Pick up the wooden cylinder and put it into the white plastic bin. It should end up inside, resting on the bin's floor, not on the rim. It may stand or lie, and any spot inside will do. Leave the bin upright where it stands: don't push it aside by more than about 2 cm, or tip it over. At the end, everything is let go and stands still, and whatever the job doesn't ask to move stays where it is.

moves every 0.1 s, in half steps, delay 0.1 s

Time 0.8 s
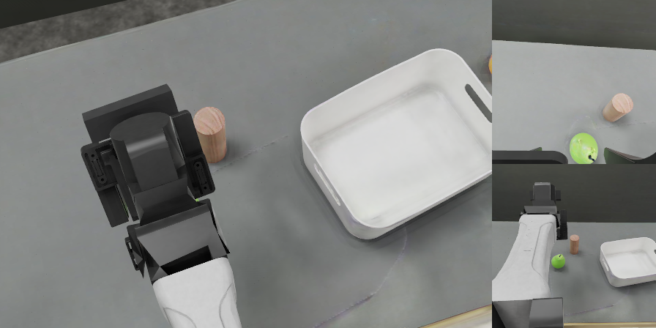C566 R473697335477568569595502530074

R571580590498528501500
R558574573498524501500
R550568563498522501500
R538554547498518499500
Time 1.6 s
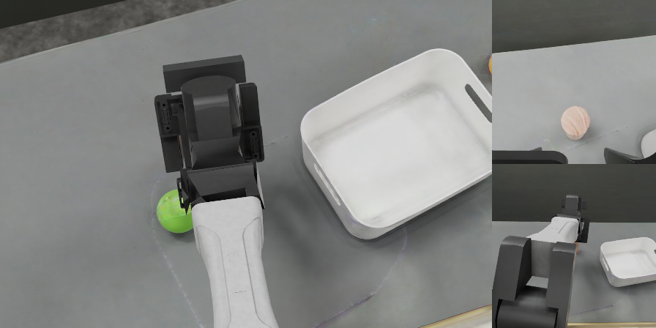C566 R488710354491568573600502510074

R505522504
R506524502494504498500
R506524500494504500500
R504522499
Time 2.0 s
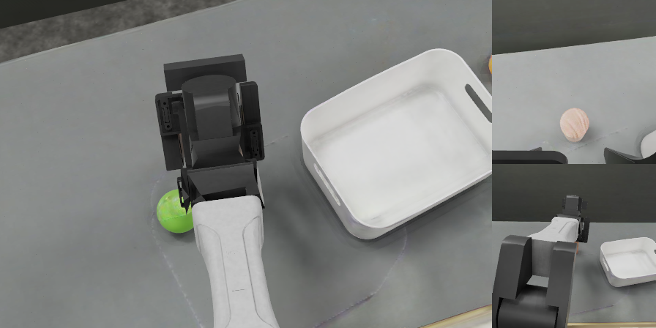C566 R488711354492567573600502509074

R502514499
R502508499
R501504498
R501504498
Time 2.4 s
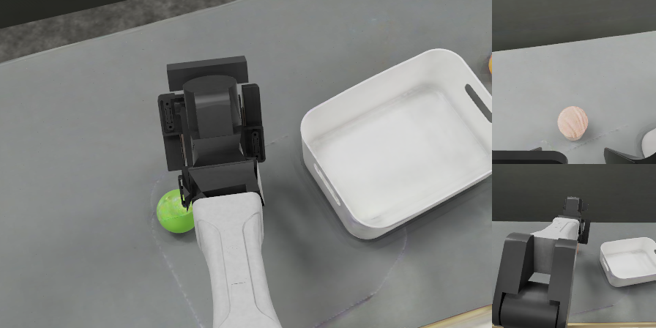C566 R489713355493569572600503508074

R501504498
R501504498
R501504498
hold
R501504498
hold
hold
R499502498
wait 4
R499504498
hold
R497516512
R494530527
R492544541
R493542546
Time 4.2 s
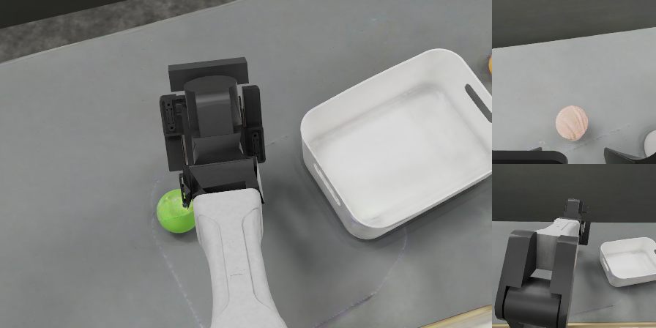C566 R489717356493570571600503507074

R492526548506500500500
R493502544512500501500
R493492544514500502500
R495486544514500502500
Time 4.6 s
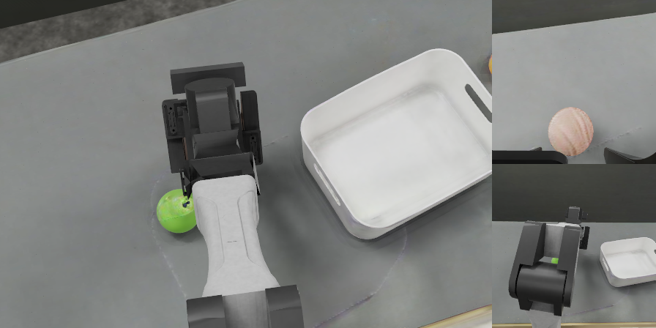C566 R488727359493573568600502507074

R494490540512500501500
R495490538510500501500
R494486536510500501500
R494478534510500501500
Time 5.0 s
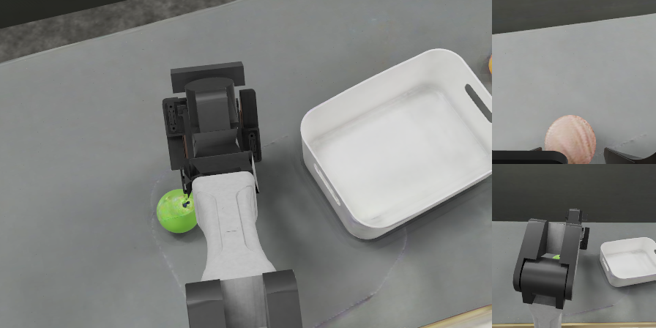C566 R488730361493572569600502507074

R496478534512500501500
R496480536510500501500
R496482534510500501500
R495480530508500500500
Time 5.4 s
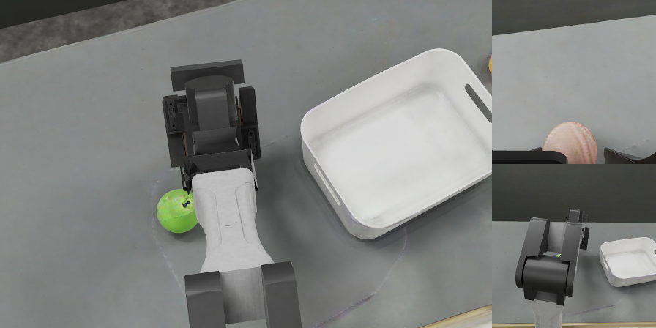C566 R488731363493572569600503507074

R497476524510500501500
R498474522510500501500
R498472522510500501500
R498474520508500500460
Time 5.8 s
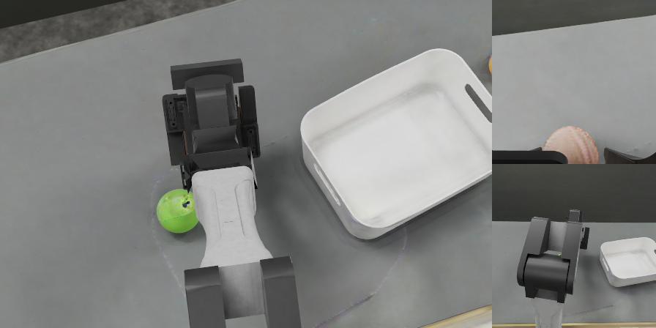C566 R488731364493572570600503507074

R499476518508500500460
R498482514506500500460
R500492506502500499460
R501494504502500501460
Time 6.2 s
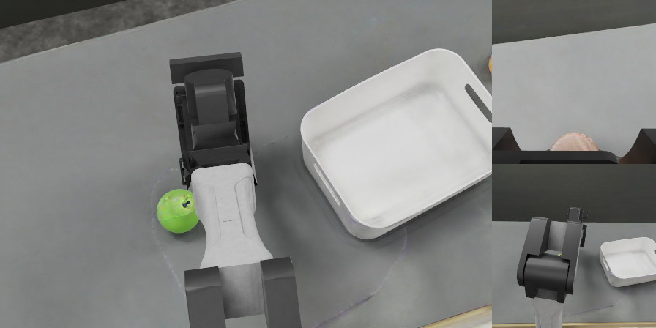C566 R487729366493570571600503507042

R501494504502500501460
R499496504
R497496503
R499496502
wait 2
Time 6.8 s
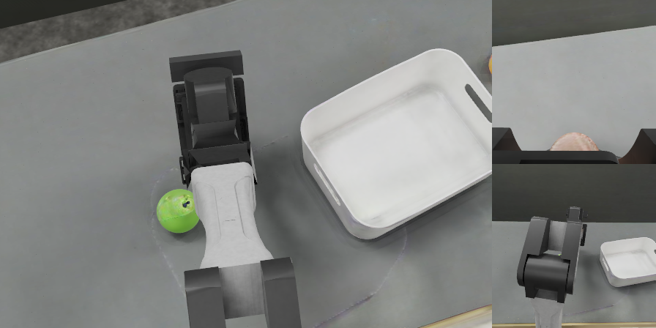C566 R487728367493569572600503507042

hold
R498474499
R498450499
R504402499
R511364493
R539346480500508500490
R568342468498516499490
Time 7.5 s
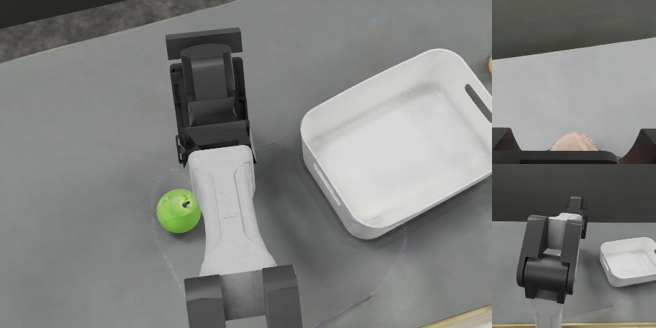C566 R487716370493568573600503507042

R610382453496526499490
R635428444490532499490
R648482435485536500490
R650510436484536499490
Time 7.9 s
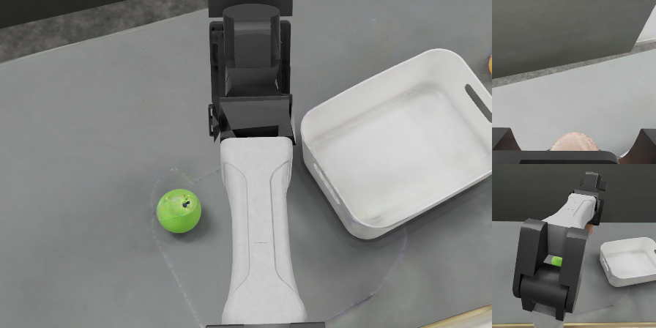C566 R504696369503565576600503494042

R647514441489536501490
R644512444494536500490
R635510446496534501490
R627508452496532501490
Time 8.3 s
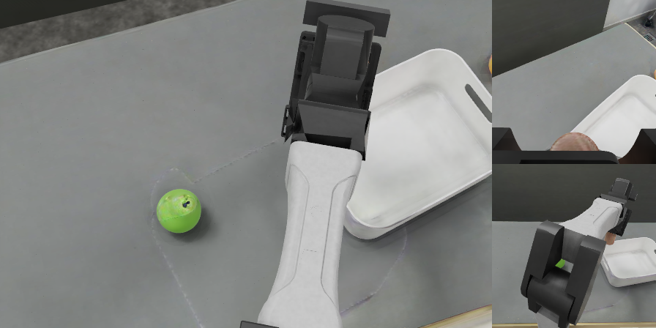C566 R530698363519568571596503472042

R606506460498526499490
R587508467498522499490
R561508476498514501490
R546508486498510501490
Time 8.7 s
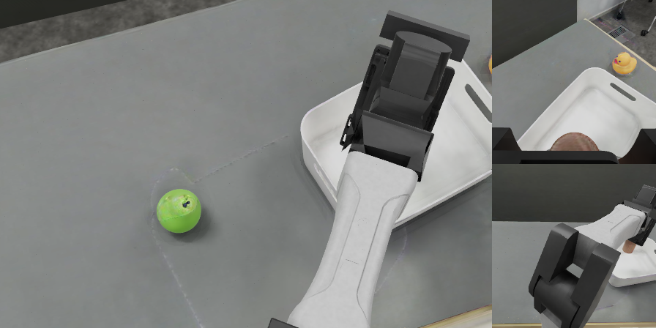C566 R549698357530568567590503457042

R523508494
R509506498
hold
hold
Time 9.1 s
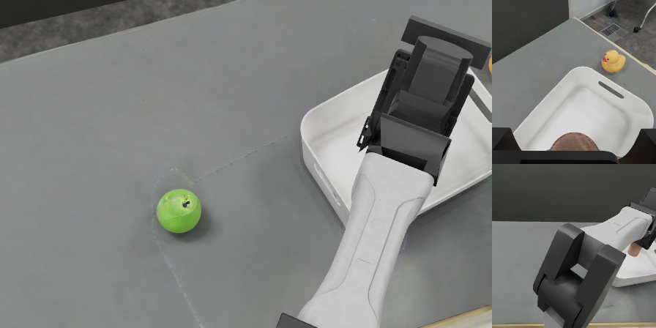C566 R554699356532569565588503453042

hold
R513514512
R526526526498502499490
R530554534
R530574532500504500490
R525568522
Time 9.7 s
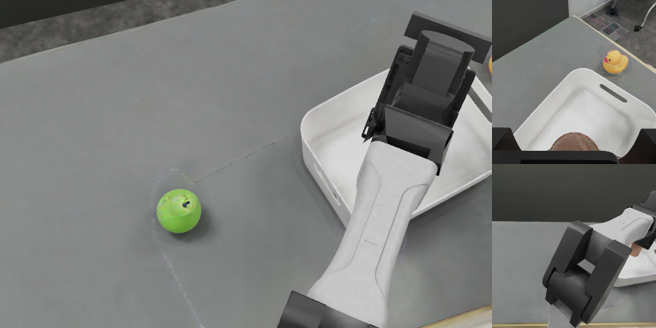C566 R556704360532570564588502453042

R517572511
R511576505
R508576502
R506564502
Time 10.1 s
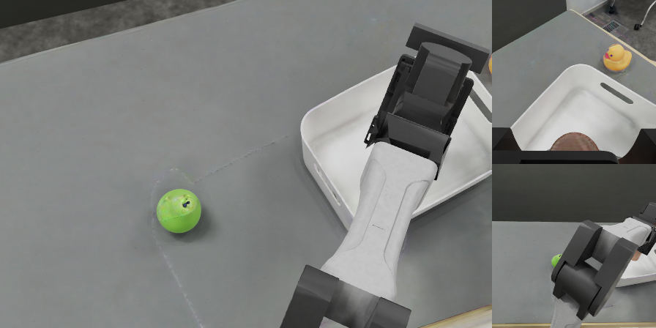C566 R559712363533569564588502452042

R504554499
R504544499
R503540497
R504542495
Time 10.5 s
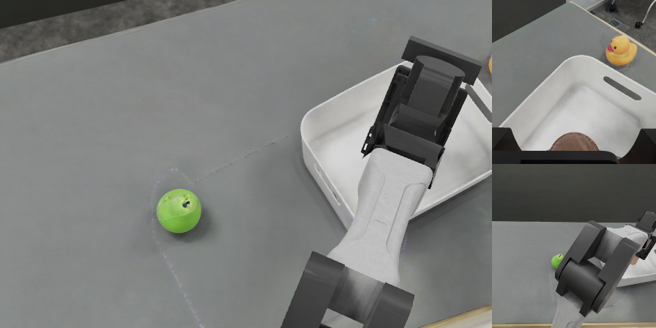C566 R559720363533569564588502452042

R500542492
R501540490
R501538490
R501540490
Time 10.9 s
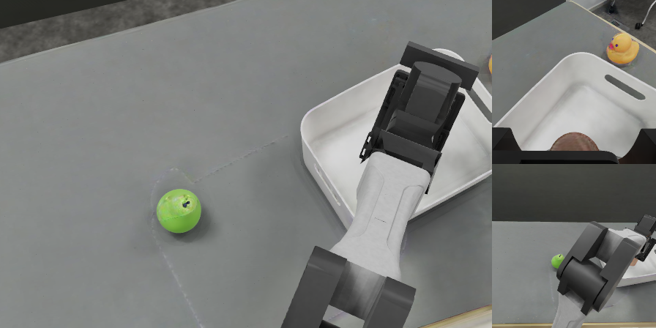C566 R559723364533568565588503452042

R499540489
R500536487
R498530487
R500524487
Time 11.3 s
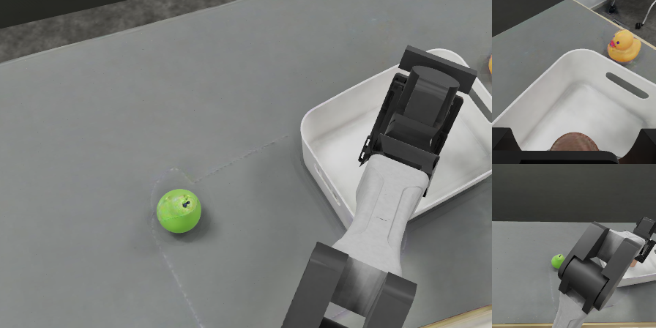C566 R559725364533568565588503452042

R500522487
R498524487
R498524487
R498522487
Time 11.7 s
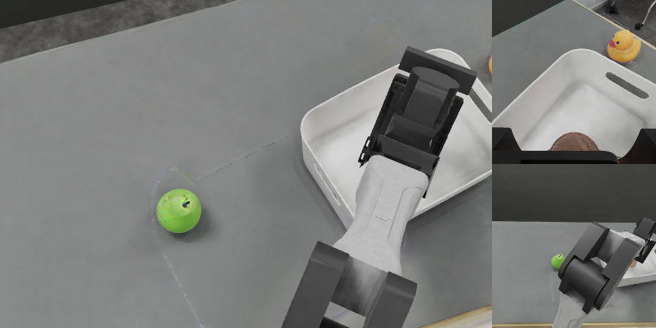C566 R559726364533568565588503452042

R498514491
R501504498
hold
hold
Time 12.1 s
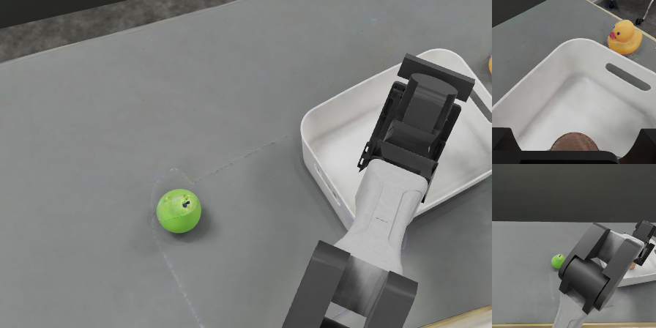C566 R559728362533569564588502452042

hold
R500500500500500500533
R500500500500500500533
R500500500500500500532
R499502498498500499512
R497504495
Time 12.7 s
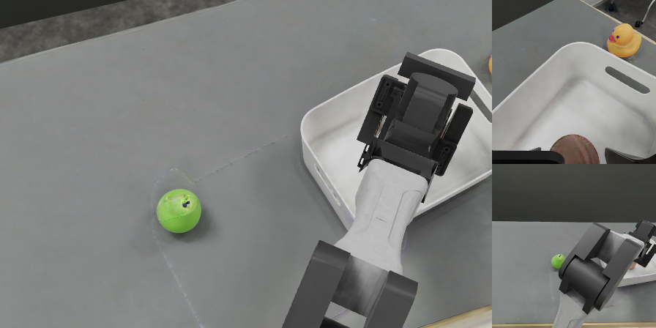C566 R560728363534568565588503452076

R497504495
R497504497
R497504497
R497504497
R492482485
R488460476
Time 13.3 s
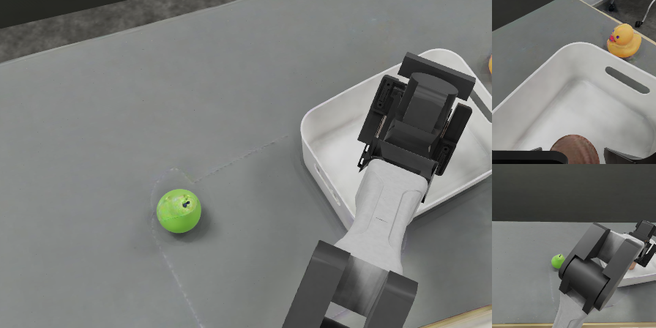C566 R560728363534568565588503452074

R481422459
R476380447
R476362447505500497500
R479370452507500498500
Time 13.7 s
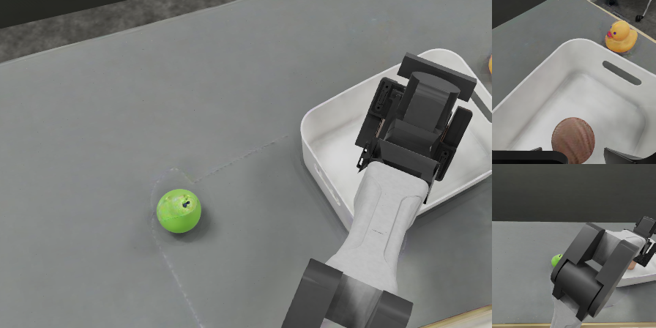C566 R557720358533571563588502452074

R484406464
R486436471
R489460480
R492466485
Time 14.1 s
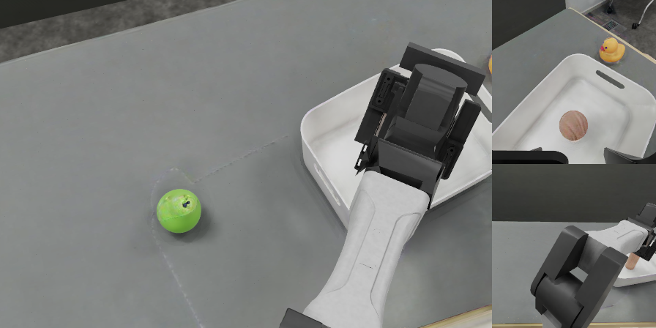C566 R555709353533570564588502452074

R496464493
R499458498507500498500
R499456502507500496500
R499456502507500496500
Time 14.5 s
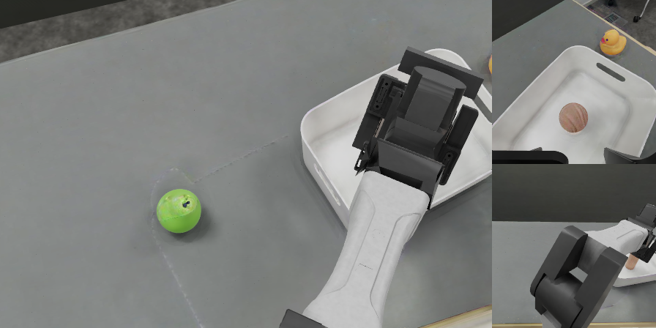C566 R554710351532572562588502452074

R501458502509500497500
R501470502507500496500
R499488502
hold
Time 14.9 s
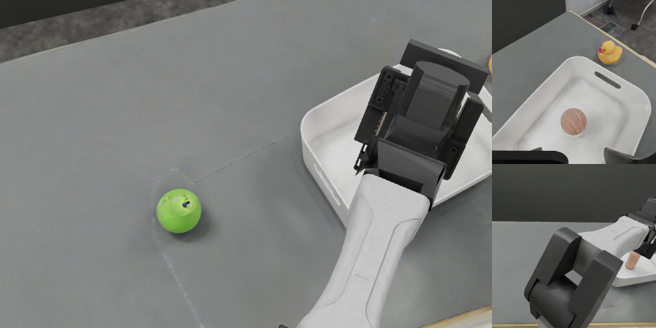C566 R554704351533569565588503452074

R501508502
R502508501
R501508502
R501508502
R499508502
R501508502
R502508501
R502508501
R502508501
R499508502
R499508502
R500506500
R502504499
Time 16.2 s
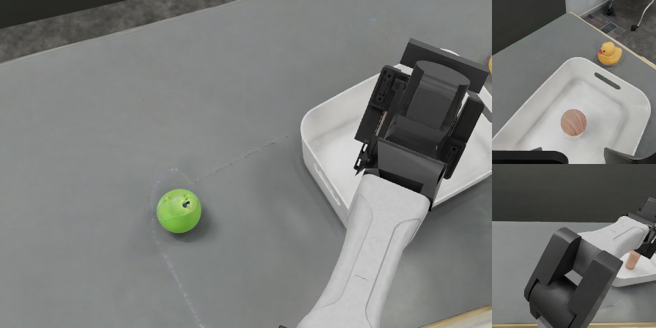C566 R554704352533568565588502452074

R501504498
hold
hold
R499504498
R499504498
R499504498
R501504498
R499504498
R499504498
R499504498
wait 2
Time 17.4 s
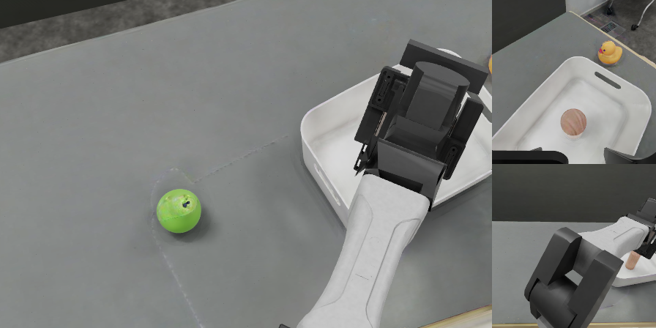C566 R554704352533569565588502452074

done
